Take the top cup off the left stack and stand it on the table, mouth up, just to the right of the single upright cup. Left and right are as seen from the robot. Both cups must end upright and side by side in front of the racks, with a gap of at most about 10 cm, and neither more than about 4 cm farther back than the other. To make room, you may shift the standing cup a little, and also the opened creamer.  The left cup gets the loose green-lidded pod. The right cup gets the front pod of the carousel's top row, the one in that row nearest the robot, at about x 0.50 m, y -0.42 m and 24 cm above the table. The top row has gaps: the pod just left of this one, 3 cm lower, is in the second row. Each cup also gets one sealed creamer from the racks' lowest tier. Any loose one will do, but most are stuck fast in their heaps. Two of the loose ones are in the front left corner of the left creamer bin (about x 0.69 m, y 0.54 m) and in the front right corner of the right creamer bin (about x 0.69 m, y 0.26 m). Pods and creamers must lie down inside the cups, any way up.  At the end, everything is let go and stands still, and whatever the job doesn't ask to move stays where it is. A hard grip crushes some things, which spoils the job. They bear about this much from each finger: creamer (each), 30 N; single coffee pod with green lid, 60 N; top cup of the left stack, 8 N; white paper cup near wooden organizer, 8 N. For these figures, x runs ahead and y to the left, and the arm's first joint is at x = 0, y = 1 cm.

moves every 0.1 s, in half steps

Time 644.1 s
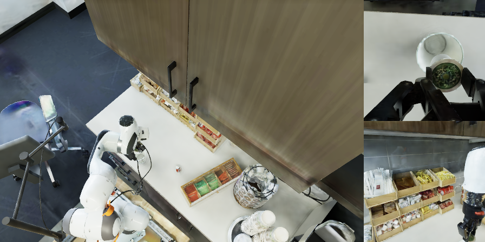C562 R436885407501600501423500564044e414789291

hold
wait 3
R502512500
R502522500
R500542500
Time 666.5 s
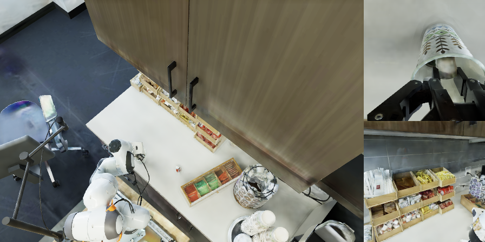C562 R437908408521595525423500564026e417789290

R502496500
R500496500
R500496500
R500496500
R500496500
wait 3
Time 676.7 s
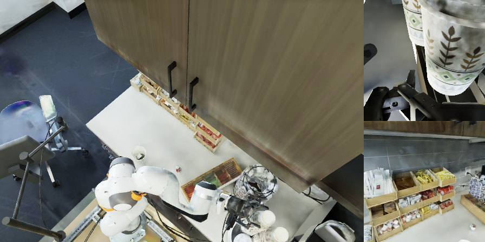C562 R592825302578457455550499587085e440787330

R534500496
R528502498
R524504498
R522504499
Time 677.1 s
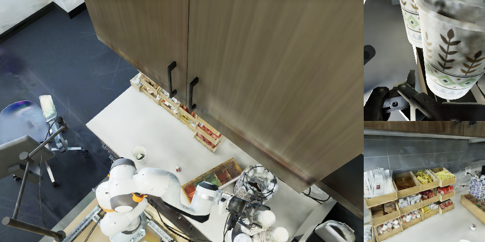C562 R593824302578457455550499587085e442787329

R520504501
R520504501
R518504499
R512504497
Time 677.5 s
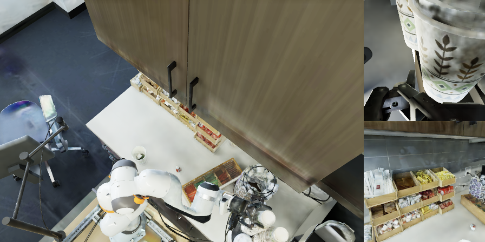C562 R595825302579458455549500587085e443787327

R506502498
hold
R496496502
R496496504
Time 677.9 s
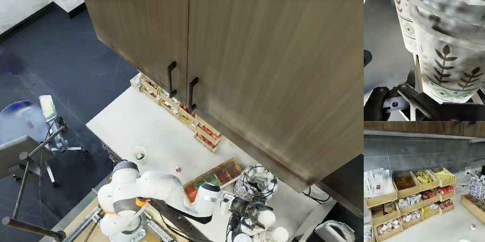C562 R596825301579458455550500587085e445787325

R496496504
R496498504
R496498504
R496498504
R496498504
R496498504
R496498504
R496498504
R496498502
R496498502
R496500500
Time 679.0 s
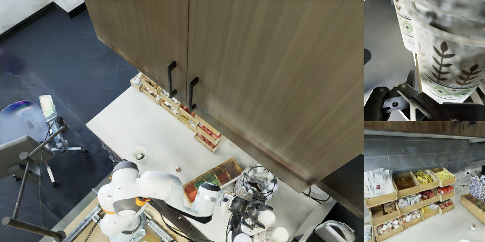C562 R596825302579458455550500587085e445787326

hold
R496502500
R496502500
R496502500
R498502498500500500483
R498502498500500500483
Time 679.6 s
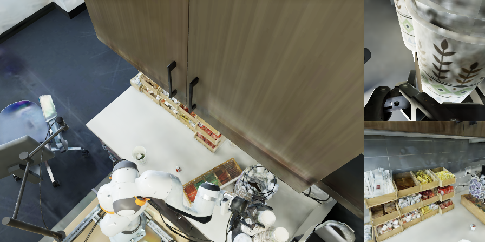C562 R596825302579457455550500587077e444787326

R498502498502500500485
hold
hold
hold
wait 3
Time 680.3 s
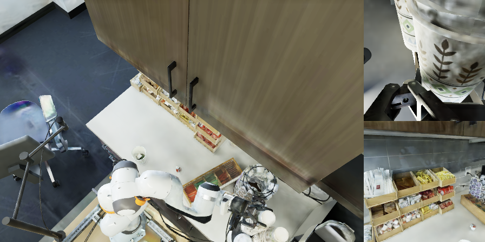C562 R596825302579457455549500587068e444787326

hold
hold
R500508498
R500514500
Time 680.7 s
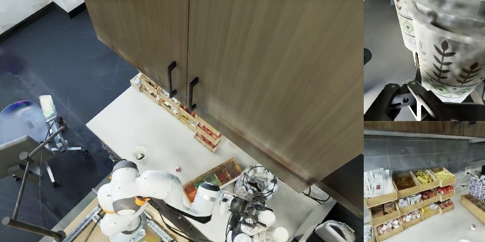C562 R595825302579457455549500587068e444787326

R500518500
R500520500
R502518502
R504518502
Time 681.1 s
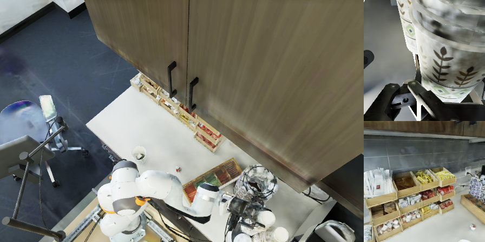C562 R594827302579458455549500587068e444787326

R506514502
R508512501
R510512501
R510510501
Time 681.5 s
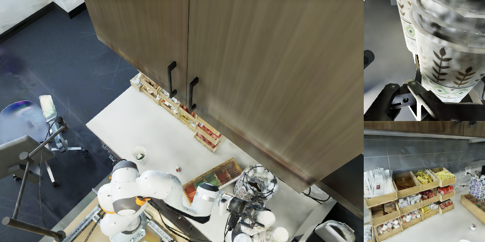C562 R594827302579458455549500587068e444787326

R510510501
R510510499
R510508501
R510508501
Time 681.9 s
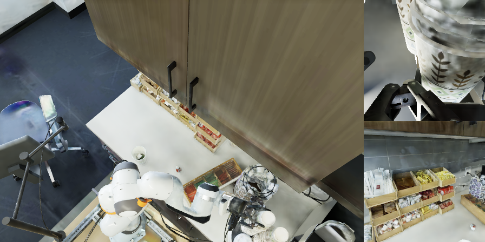C562 R594828302578457455550499587068e446787325

R510506501
R508506501
R506504502
R504504502
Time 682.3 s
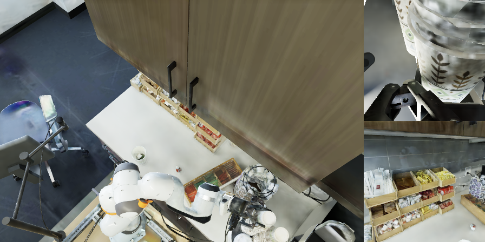C562 R595828302578457454550498587068e446787324

R502504502
R502504502
R502504500
hold
R500490500
R500476500
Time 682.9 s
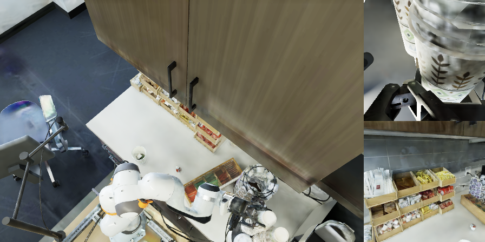C562 R595828302578457455550499587068e446787324

R500446500
R498416498
R492384495
R484362495
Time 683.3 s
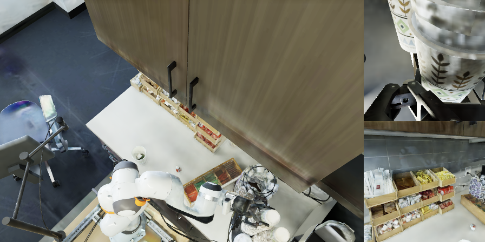C562 R598824303580460456548500588068e445787325

R478354495498504496500e427500547
R476354498498504494500e430500538
R464368506502504500500
R455384513506504504500
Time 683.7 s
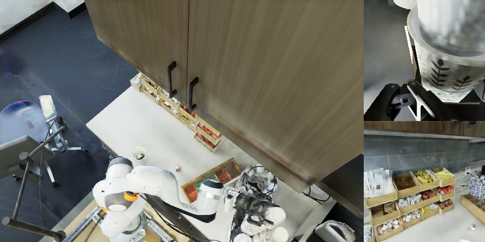C562 R598806302581461456549501587068e436787331

R408414540515504521500
R366438565524502537500
R331462585529498548500e297550581
R317474588527496548500e296560567
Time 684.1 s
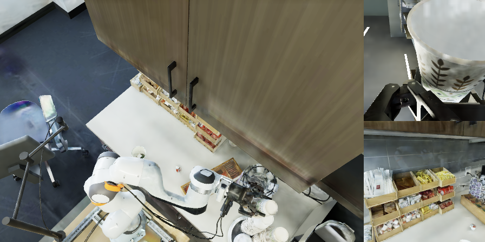C562 R587802311587488452548503588068e420789338

R344480564520496533500
R363504547516496531500
R392518529514494527500
R394532531516492535500
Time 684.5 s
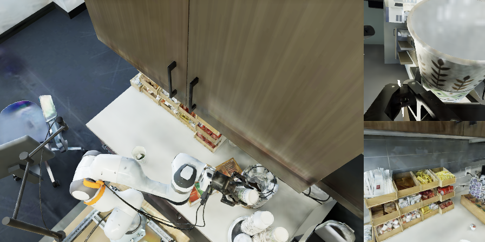C562 R570804321589509456544505590068e401794340

R406530528514492531500
R388542541519486541500
R404532528516492533500
R382548537519488545500
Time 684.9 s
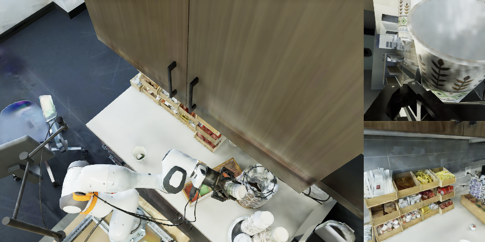C562 R560811328588530463536508593068e391796326

R365564547522486557500
R345578560526480568500
R334584569529476574500
R332586571531476576500
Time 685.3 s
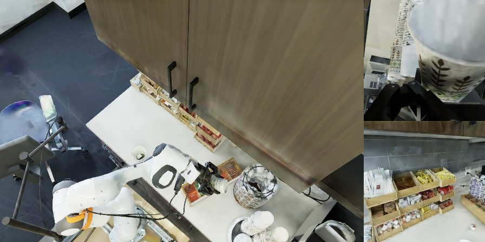C562 R544822337577558473526509596068e385798308

R336588570529476578500
R342586572529476578500
R353586579525478581500
R359588583519482583500
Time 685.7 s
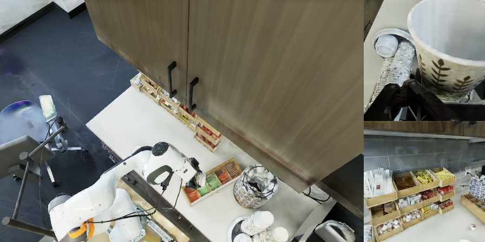C562 R519840350545589491510505599068e388799294

R369592590513484585500
R378596598507486586500
R384598601506486588500
R388598603504488590500
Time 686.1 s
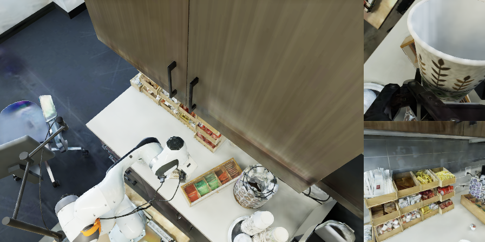C562 R500857364505600495499505600068e401793295

R388596603502488590500
R390592603502488590500
R390592597500486588500
R392592593497486586500
